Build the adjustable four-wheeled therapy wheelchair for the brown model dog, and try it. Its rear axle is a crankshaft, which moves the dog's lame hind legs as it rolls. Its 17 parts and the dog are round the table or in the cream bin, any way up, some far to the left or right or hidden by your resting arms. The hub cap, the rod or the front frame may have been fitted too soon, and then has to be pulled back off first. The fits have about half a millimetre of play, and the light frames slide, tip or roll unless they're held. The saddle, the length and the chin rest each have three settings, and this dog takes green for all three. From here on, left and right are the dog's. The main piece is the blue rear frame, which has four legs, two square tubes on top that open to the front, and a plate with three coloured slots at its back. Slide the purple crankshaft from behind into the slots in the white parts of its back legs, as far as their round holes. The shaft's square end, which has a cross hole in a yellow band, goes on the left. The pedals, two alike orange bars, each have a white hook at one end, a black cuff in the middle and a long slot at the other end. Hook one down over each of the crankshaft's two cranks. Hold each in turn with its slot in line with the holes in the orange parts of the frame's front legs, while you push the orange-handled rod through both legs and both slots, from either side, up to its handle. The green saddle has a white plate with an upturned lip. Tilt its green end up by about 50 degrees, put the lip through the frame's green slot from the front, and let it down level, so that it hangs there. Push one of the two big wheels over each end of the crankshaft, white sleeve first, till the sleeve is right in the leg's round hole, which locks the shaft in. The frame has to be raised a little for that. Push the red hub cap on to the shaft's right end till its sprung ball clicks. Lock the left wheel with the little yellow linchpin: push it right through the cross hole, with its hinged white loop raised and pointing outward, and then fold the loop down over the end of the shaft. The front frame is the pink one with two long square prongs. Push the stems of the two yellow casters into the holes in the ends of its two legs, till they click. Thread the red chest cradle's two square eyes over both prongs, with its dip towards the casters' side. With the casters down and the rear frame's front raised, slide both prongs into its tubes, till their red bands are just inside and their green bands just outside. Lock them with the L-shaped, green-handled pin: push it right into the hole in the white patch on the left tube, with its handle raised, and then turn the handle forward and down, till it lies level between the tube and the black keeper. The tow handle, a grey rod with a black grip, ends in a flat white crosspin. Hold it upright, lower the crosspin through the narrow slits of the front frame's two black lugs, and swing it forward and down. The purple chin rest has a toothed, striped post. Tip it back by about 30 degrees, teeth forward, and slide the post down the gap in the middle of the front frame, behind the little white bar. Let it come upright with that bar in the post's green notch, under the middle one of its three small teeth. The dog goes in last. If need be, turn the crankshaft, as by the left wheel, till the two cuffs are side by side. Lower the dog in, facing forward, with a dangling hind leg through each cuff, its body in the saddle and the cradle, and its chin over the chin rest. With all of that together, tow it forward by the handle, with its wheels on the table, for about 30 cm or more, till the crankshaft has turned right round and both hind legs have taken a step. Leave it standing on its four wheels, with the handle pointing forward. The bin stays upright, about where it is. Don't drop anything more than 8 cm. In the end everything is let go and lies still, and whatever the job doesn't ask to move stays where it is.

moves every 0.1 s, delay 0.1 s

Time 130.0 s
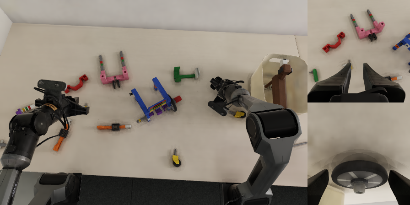C568 R584719353535586538424502565080 L433671321513579560599496484019

R500500500500500499460
R500500499499500500460
R499500500500500500460
R499500500500500500460
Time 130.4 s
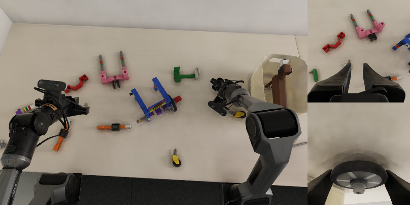C568 R584719353535585538424502565079 L433671321513579560599496484019

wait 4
R500498500
R500495500
R500487500
R500478500
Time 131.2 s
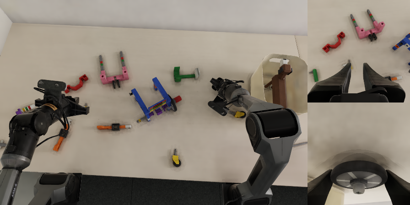C568 R584718353535586538424502565079 L433671321513579560599496484019

R492471511505497502490
R484469523510495504490
R472468535515490508490
R461467543519486511490
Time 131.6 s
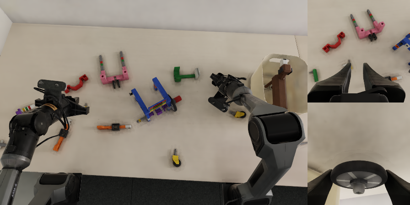C568 R580711359531584545422495562079 L433671321513579560599496484019

R451463546522483513490
R446460545523482514490
R443457539522481515490
R441455534521480516490
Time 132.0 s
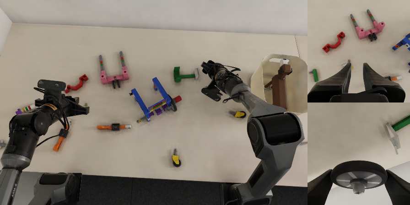C568 R564701374509574567414471543079 L433671321513579560599496484019

R439453527519479516490 L496496508503499503540
R438451522519479516490 L492492517507499505540
R437449515517478516490 L487481536514499510540
R436448509517477516490 L484471551520500513540
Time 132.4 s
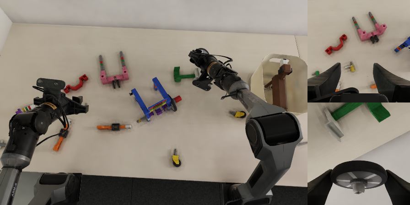C568 R545688382481559579414451516079 L431669325509576565599501485064

R436448501515476517490 L488461561526502515530
R436449495514475516490 L494457564528505515513
R438449487512474516490 L507452563530510514500
R439450480511473516490 L518451561530514513500
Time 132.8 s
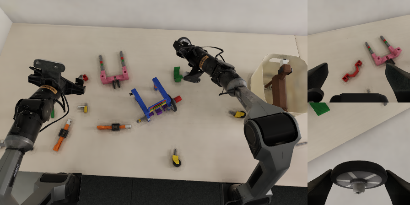C568 R524673383452541577423438485079 L428658345501557582597521485093

R442452472509472515490 L533453555529520511500
R443453467509471515490 L536458546526519510500
R462467475506480510490 L534469532519519507500
R469471475504482508490 L546474525517524505500
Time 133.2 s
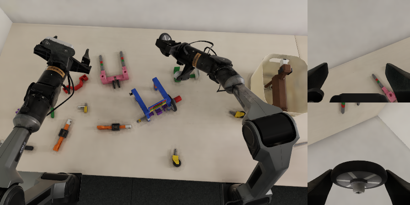C568 R505659375426525562442430459079 L436646362511532594590537477093

R472474473503482508490 L561476523517530504500
R476476475502484507490 L573483516516537504500
R480480477502486506490 L580488507514540502500
R488487486501491504490 L582499493509542501500
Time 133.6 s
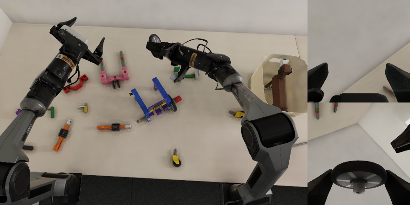C568 R498653368415519550453428448079 L455641370542517589575547455093

R494492492500495503490 L580508483506543501500
R497494496 L572517472501543501500
R498496498 L565523465497542502500
R499496498 L552523464495536502500
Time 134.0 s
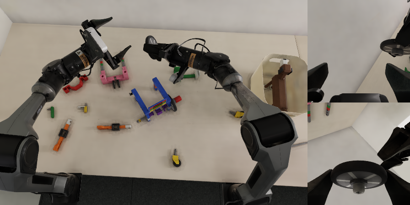C568 R496652366413518547456428447079 L477646365577515562547551428093

R499495498 L542522466494530502500
R499495499 L531515478495519501500
R499496499 L525509490497511500500
R500497500 L516504496498505500500
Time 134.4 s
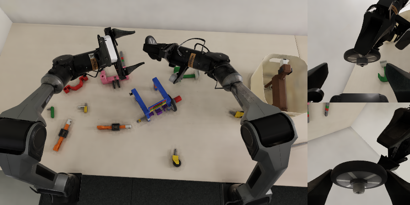C568 R496652366413517546457427446079 L488651359590519540527548417093

L509502497
L504500497
L503501497
L503501497
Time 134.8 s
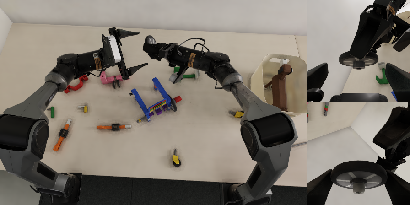C568 R496651366413517546458427446079 L490651359590519539526548416093

L503501497
L503501497
L502501498
hold
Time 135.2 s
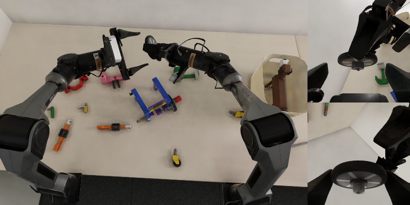C568 R496651366413517546458427446079 L490652358590519538525547416093

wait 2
L504501502499500499500
L508502504499500498500
L513503507
L514502509500500497500
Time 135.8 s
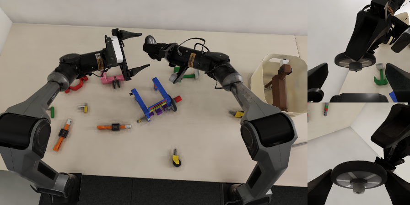C568 R496651366413517546458427446079 L493653359591519536524546414093

L514501510
L514501511
L511500510
L508500509
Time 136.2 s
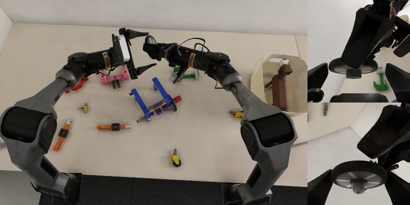C568 R496651366413517546458427446079 L498654360592518535524545414093

L503499507
L500499505
L499498504
L499498504
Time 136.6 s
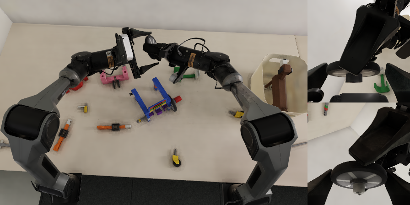C568 R496651366413517546458427446079 L499654361592518535524545414093

L499498504
L499498504
L499498504
L499499502
hold
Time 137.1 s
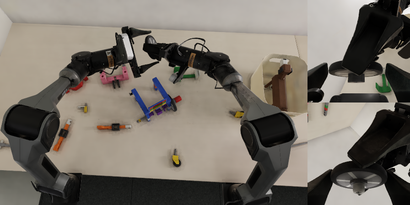C568 R496651366413517546458427446079 L499654362591517537526546415093

hold
hold
L500500500500500500460
L500500500500500500460
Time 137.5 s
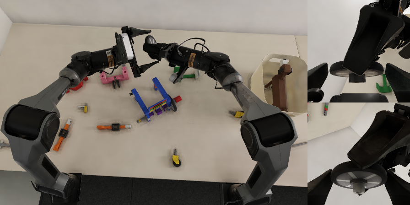C568 R496651366413517546458427446079 L499654362591517537526546415080

L500500500500500500460
L500500500500500500460
L500500500500500500460
L500500500500500500460
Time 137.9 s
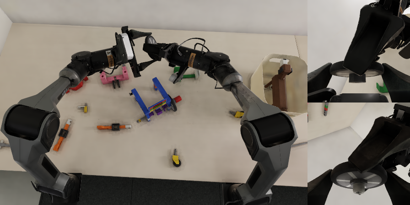C568 R496651366413517546458427446079 L499654362591517537526546415079

hold
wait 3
R500500500500500500514
R500500500500500500509
R500500500500501500507
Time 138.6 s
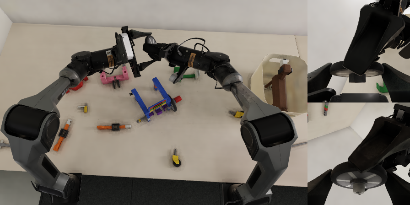C568 R496651366413517546458427446089 L499654362591517537526546415079

hold
hold
R501502500
R501503500
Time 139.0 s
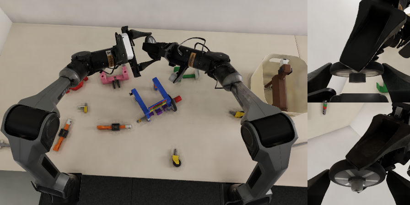C568 R496650366413516546458427446088 L499654362591517537526546415079

R501503500
R501503500
R500503501
R500502501
hold
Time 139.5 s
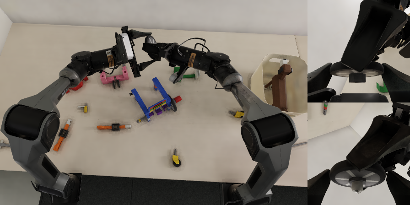C568 R496651366413517546457427446088 L499654362591517537526546415079

hold
hold
L498500500504500502490
L496500501509501504490
L491501503519503508490
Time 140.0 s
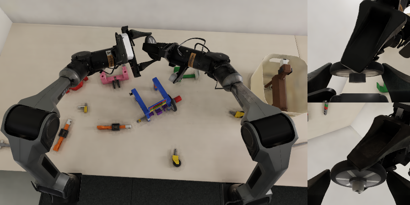C568 R496651366413517547457427446088 L499654362591517537525549416079

L487501503527504512490
L483502504534505515490
L482502503537506517490
L481503502539507518490
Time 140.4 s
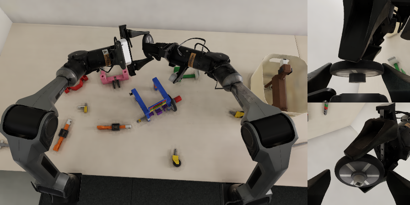C568 R496651366413517547457427446088 L494653365590517539512577437079

L481503501540508518490
L480504501540508519490
L480504501540508519490
L481504500540507519490
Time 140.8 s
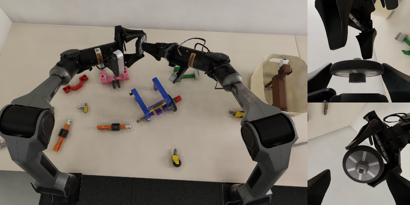C568 R496651366413517547457427446088 L488653366590517540491597477079

L481504500540507519490
L481503499540508519490
L480503498539508519490
L480496494539508518490
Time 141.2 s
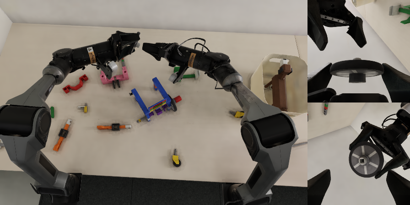C568 R496651366413517547457427446088 L482652367590517541472593523079

L480490491539508518490
L490470482521505508490
L499453473502502498490
L507446468484500489490
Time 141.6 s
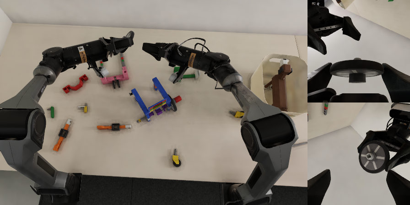C568 R496651366413517547457427446088 L478644364590515541464579550079

L511448466474499484490
L513453466469499483490
L513456466467499482490
L511457466466498482490
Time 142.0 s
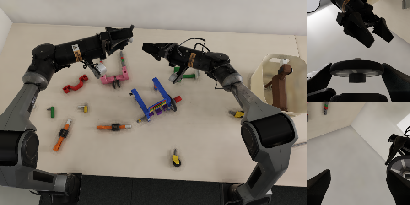C568 R496651366413517547457427446088 L482628355592511539479595523079

L510458467467498482490
L508457467466498482490
L507458467466498481490
L505454468466498479490
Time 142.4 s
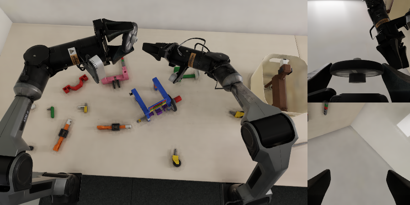C568 R496651366413517547457427446088 L485615343593506536499599486079

L503450469467498477490
L498443476468497472490
L493436482470496467490
L483431495475494462490
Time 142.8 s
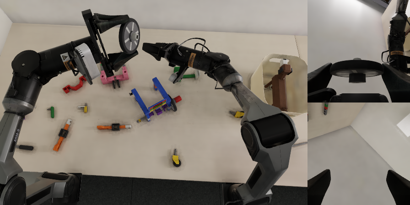C568 R496651366413517547457427446088 L485600335592494538525584453079

L476429505478493460490
L466434516482491458490
L459439523483490458490
L454454531482490459490
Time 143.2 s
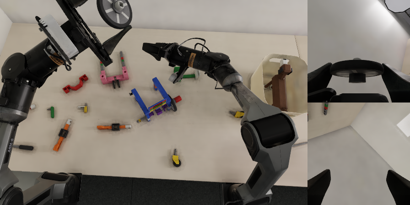C568 R496651366413517547457427446088 L478581338579465550561553440079

L452466537480492459490
L464500543477495467490
L477528549474499474490
L498553543474504485490
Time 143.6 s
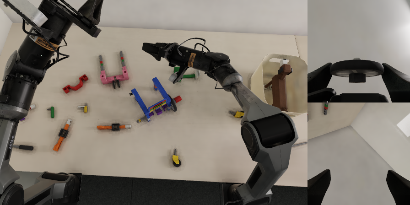C568 R496651366413517547457427446088 L467575349559452565578511438079

L512567536476507493490
L513550521484506498490
L508526509492504499490
L503507500498502499490
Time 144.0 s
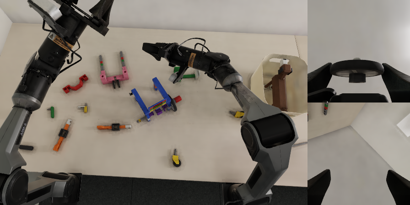C568 R496651366413517547457427446088 L470592359559463572575492434079

L503501497
L502501498
L502501498
L501501498
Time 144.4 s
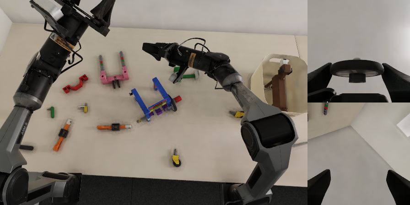C568 R496651366413517547457427446088 L470592358560463571574492434079

hold
hold
hold
L510522503494504501490
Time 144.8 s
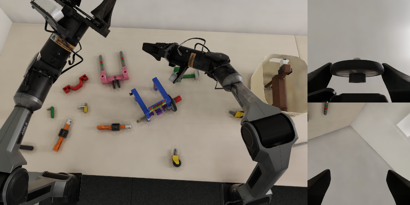C568 R496651366413517547457427446088 L470593358560463571574492433079

L519545507489508502490
L527563507484511503490
L530573506482512504490
L529571501483512504490
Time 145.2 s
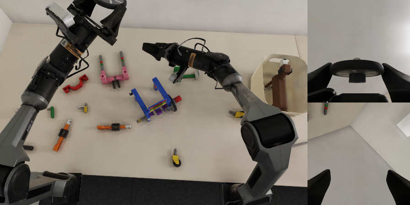C568 R496651366413517547457427446088 L477609359567475569568483428079

L527566497484512504490
L523556494486510504490
L519548493488509503490
L515538493490507502490
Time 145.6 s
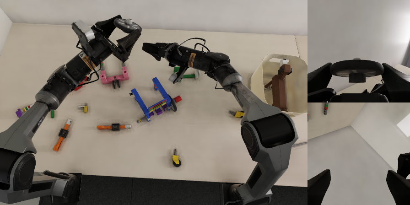C568 R496651366413517547457427446088 L484628357576489564560473425079

L512531494492506502490
L510525494494505502490
L509522494495504501490
L508519495495504501490
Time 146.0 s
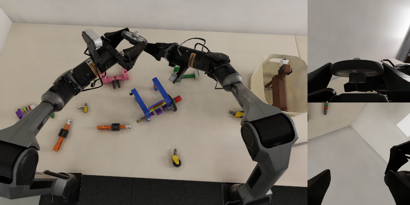C568 R496651366413517547457427446088 L487636355579495561556468424079

L506517496496503501490
L505515497496503501490
L506516496496503502490
R501498499 L505515497496503502490
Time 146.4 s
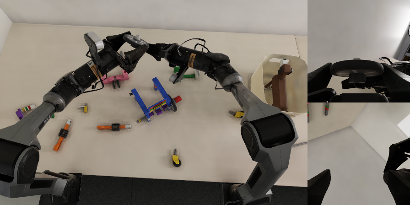C568 R496652366413517547457427447088 L488637354580495560555466424079

R503497498 L505515497497502502490
R507497496 L505514497497502502490
R510495494 L505513497498502503490
R514492492 L505511498498502503490
